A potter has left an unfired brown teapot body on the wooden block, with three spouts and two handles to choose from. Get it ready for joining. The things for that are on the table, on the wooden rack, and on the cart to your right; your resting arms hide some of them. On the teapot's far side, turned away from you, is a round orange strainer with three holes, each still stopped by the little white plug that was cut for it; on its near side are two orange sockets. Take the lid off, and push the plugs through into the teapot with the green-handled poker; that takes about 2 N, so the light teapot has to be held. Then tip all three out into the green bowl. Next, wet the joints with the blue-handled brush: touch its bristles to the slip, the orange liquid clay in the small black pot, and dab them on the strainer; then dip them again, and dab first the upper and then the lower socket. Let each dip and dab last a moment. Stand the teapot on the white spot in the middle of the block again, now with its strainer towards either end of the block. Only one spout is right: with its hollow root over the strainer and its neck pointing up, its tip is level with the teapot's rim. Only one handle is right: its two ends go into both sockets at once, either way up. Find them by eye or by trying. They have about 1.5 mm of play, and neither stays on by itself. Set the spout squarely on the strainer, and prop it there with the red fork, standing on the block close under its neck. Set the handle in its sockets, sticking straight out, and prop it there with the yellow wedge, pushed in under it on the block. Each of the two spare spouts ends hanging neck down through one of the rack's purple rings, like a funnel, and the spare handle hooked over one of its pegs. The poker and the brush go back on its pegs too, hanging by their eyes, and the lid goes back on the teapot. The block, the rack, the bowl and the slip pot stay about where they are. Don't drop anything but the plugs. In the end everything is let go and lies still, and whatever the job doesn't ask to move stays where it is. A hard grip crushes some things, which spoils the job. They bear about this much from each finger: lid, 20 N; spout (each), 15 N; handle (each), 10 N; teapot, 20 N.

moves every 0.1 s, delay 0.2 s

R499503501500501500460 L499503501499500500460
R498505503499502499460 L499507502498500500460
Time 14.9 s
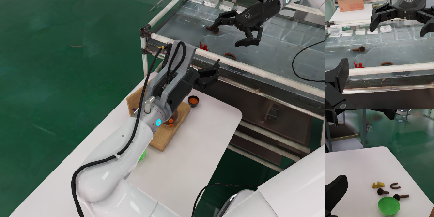C552 R538602397420516443441492580096e659598423 L522595378552506585585506447097e503601252

R495513507498505498460 L496517504495499501460
R492520510498507497460 L495525507492499502463
R490527512498508496472e513503493 L493531509490499503475
R488528514497509496485e512503493 L492533509490499503488e492488504
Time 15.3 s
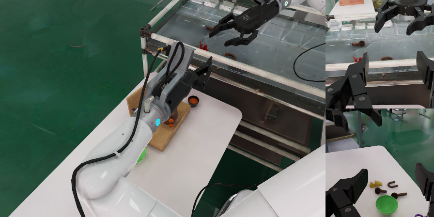C552 R536606399417516446445494583050e661599421 L521599379552511585585504448049e502600252

R491524512497508496500 L493528508492499503500e493489502
R490524511498507496500 L491528507491498503500
R488528513498507495500 L490532508490498503500
R487531514497508495500 L491535509489499504500
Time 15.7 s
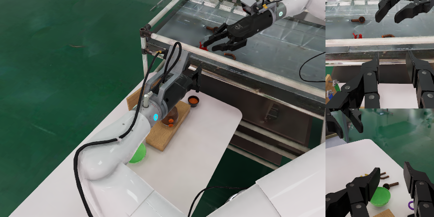C552 R532616405412519456455500589029e665601419 L518612382550524583586500449031e499596254

R493519508498505497500 L495521507494499502500
R493519508499504497500 L494520507494499503500
R489525512499506496500 L493530508491499504500
R487531514498507495500 L492534510490499505500
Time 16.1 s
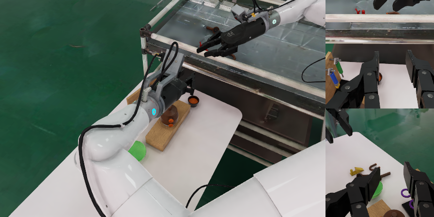C552 R528626410410523463463505593029e665603417 L515624385547536581587497451031e497595258

R492519507498504497500 L496521506493499503500
R492519508499505497500 L495521506493499503500
R490527513499507496500 L493529508491499504500
R489532513498507495500 L492535510490499504500
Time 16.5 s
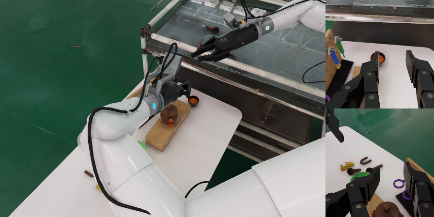C552 R524635415409527470471509595029e664606416 L512635388543548577588496453031e495594263

R492520508498504497500 L494521507494499503500
R492520509500504497500 L494521506494499503500
R490526513500506496500 L492529508491499505500
R489531513500507496500 L491535510489499505500
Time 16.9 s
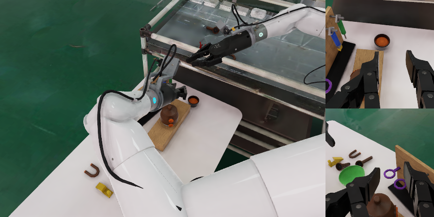C552 R521644418408531476478512597029e663608414 L509646391540557572589495455031e494593269

R493519507500504498500 L494521507494499503500
R494521508500505497500 L495521506494499504500
R493528512501507497500 L492530507491498505500
R491533511501508497500 L493534509491499506500
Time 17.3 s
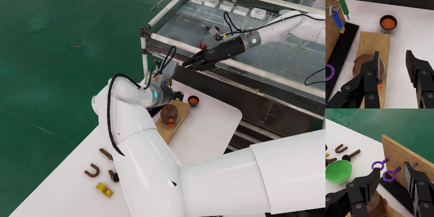C552 R517655424408536484488513598029e660611413 L506658394534569564591494458031e493592278

R495521505500505498500 L495520506495499504500
R495521506501505498500 L496518505495499504500
R494528511502508498500 L493524506493498505500
R494533509502508498500 L494528508493499505500
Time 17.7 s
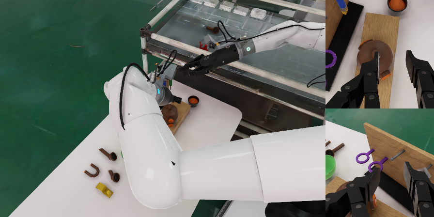C552 R515665428408539493498512599029e659615410 L503669396528577557592496461031e493592286

R495533508503509498500 L494525507493499505500
R495533510504510498500 L494522506494498504500
R496524505504507499500 L497514505497499503500
R497519504503506499500 L497509502498500502500
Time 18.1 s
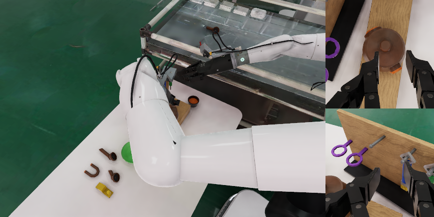C552 R513676433409542505509509599029e657619407 L500679398522583551593498463031e494592293

R499520506503506499500 L499507501498500502500
R499518505504505499500 L499506501
R499515504502505500500 L500502501
R499513501502504499500e495517477
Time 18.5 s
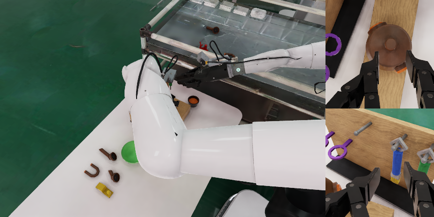C552 R512686436411543516520503598029e655623403 L499684399518586548593500464031e495592297

R500510501502503499500e495516477
R500510498501502499500
R500510499501502500500
R500507500
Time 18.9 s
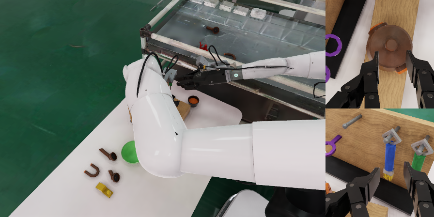C552 R512690438412542522525501597029e653628396 L499684400518586548593500464031e495592297

R500506501500502500500
R500505503501502500500
R500505501
R501504499
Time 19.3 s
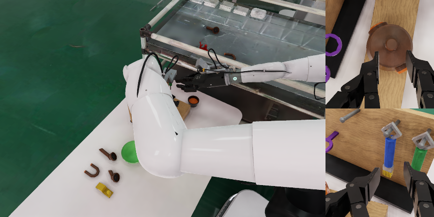C552 R512693438413542524527500596029e652629394 L499684399518586547593500464031e495592297

R500501500
hold
R500500502
hold
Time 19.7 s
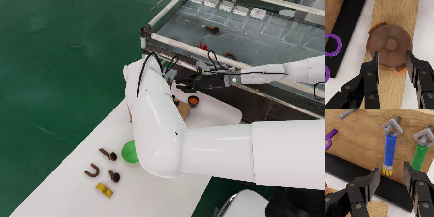C552 R512694438413542525528499596029e651630393 L499684399518586547593500464031e495593297

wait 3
R501501502500501500500 L501504501
R501501504500503500500 L503507502
R503503508500506500500 L504513504
R504505508499507501500 L503516505
R502505503499505501500e495507484 L502512504
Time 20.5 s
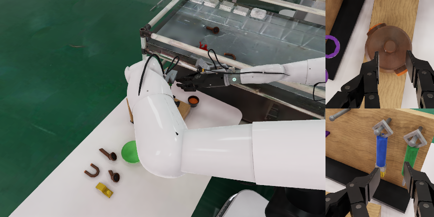C552 R513694440414542528530498595029e651631391 L500685400518586548593500464031e495593298

R503504506500504500500 L501509504
R502502507500504500500 L500509504
R502503504499503500500 L501509503
R502504502499503499500 L500508503
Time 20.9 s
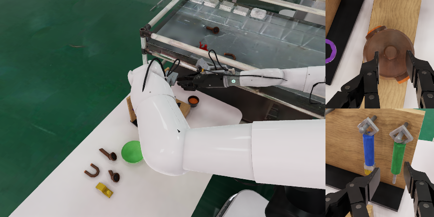C552 R514695444416541535538499592029e648635381 L501690402518586548593500464031e497596300

R502504503e494504488 L500506503
R500502500500502500500e496502492 L500507502
R501501502 L500507502
R501501501500502500500 L500506502
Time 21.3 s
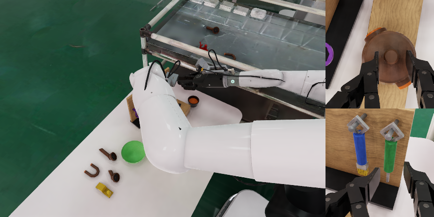C552 R515696446418542539542499591029e645637376 L501693404518586548593500464031e498597301

Re497502494 L499503501
R499501497
R499500498 L499501499499499500495
L499500499499499500495
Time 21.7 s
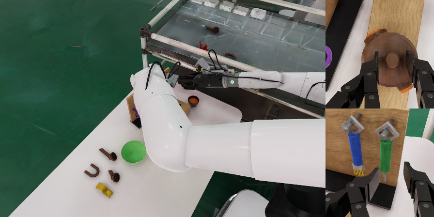C552 R515696447419542540544499590029e644638375 L502695404518586547593500464031e499598303

L499500500500500501490
L500500500500500500490
L499500499500500500490
L499500499500500500491
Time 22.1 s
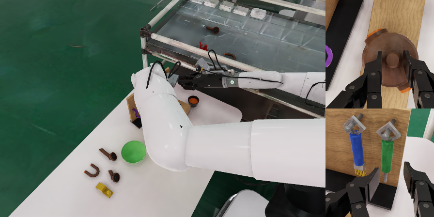C552 R515696447419542540544499590029e644638375 L502695405518586547593500464022e499598303

L500500500500500500493
L500500500500500500495
L500500500500500500495
L500500500500500500505
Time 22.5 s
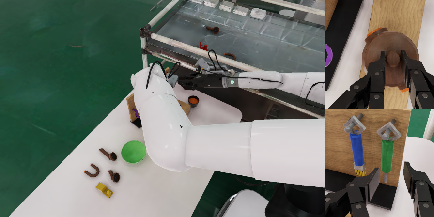C552 R515696447419542540544499590029e644638375 L501695404518586547593500464018e499598303

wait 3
R498502501 L500495500
R495503502 L500491500
R490504505 L498483499
R487505508 L497478497501501499500
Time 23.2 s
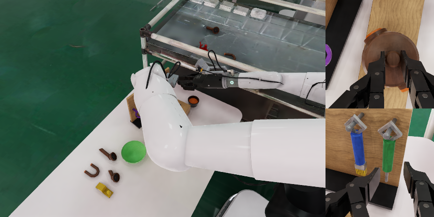C552 R515697447419542540544499590029e644638375 L502695404518586547593500465018e499598303

R486505508 L492478488502502497500
R487505509 L487481478502501495500
R489504508 L481494470499498496500
R492503507 L480503470497498497500
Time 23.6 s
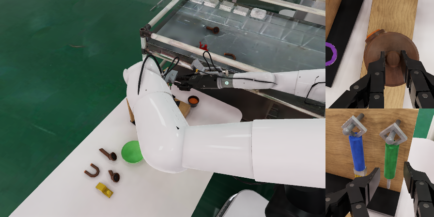C552 R510699448419542540544499590029e640637379 L501687402521585548592499462018e496594300

R494502506 L483507472497498497500
R495502505 L484514478498497499500
R497501505 L486523481498498501500
R498501505 L487529480497498501500
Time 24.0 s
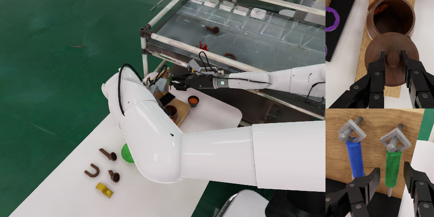C552 R506701450419542540544499590029e636635384 L493688389524586545593493464018e494592294

R499500504 L490518488
R500500503 L494520494500499502500
R500500502 L496524498502501504500
R500499502 L498527495501501504500
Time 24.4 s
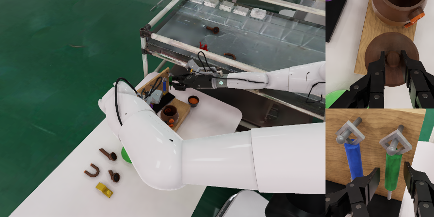C552 R505701451419542540544499590029e635635386 L488697383521587544594494466018e495595292

R500499502 L497514499
R500500501501499500495 L499510502502501502500
R500500500501499500495 L500512503502501502500
R502500504501500499490e500501498 L502513501502501501500
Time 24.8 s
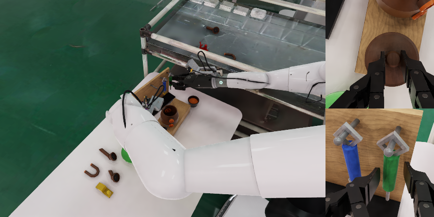C552 R505701451418542540544499590028e635635386 L487705382518587545594498465018e497600290

R500499502500501500490e499502496 L500510502
R499500496500500500490 L500508502
R500501497499500500490 L500507503
R500500500500500500492 L500504503
